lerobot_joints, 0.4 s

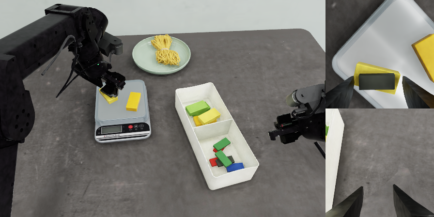R joints -2 57 30 -19 -10 -10, 291 -294 100, 67 12 -73, 18 -98 0, 36. L joints -17 131 120 -65 6 26, 474 129 71, 15 -17 -97, -71 -71 1, 59. Camera -73 29 609, 65 -6 -76, -10 -100 0
{"right_j1.pos": -2.2, "right_j2.pos": 56.8, "right_j3.pos": 30.4, "right_j4.pos": -18.5, "right_j5.pos": -9.6, "right_j6.pos": -9.8, "right_grip.pos": 41, "left_j1.pos": -17.5, "left_j2.pos": 131.0, "left_j3.pos": 120.3, "left_j4.pos": -64.7, "left_j5.pos": 6.2, "left_j6.pos": 26.1, "left_grip.pos": 67}

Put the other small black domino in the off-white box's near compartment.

{"right_j1.pos": -2.2, "right_j2.pos": 56.8, "right_j3.pos": 30.4, "right_j4.pos": -18.5, "right_j5.pos": -9.6, "right_j6.pos": -9.8, "right_grip.pos": 41, "left_j1.pos": -17.5, "left_j2.pos": 131.2, "left_j3.pos": 120.2, "left_j4.pos": -64.3, "left_j5.pos": 5.7, "left_j6.pos": 25.6, "left_grip.pos": 67}
